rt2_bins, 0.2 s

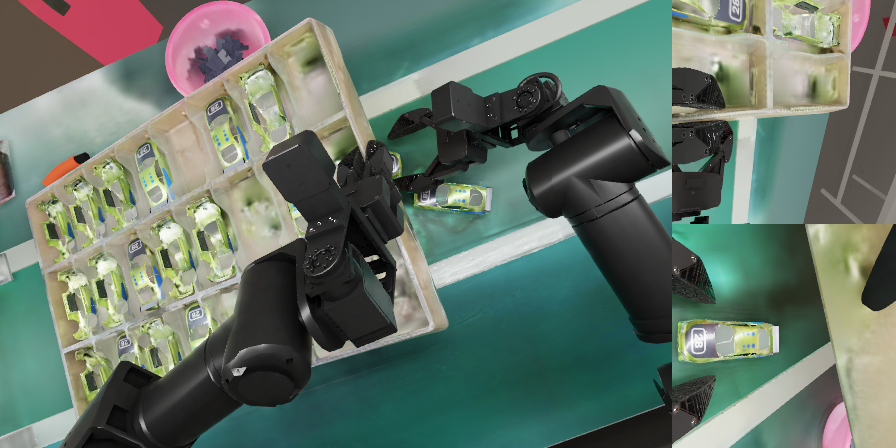R 456 -163 53, 20 70 -69, 96 -29 -1, 72. L 443 -121 205, 69 -26 -67, -4 -94 33, 8. Camera 286 -90 727, 14 8 -99, -32 -94 -12

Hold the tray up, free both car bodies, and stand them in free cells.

0 129 129 128 127 127 129 57 128 128 128 128 128 128 255
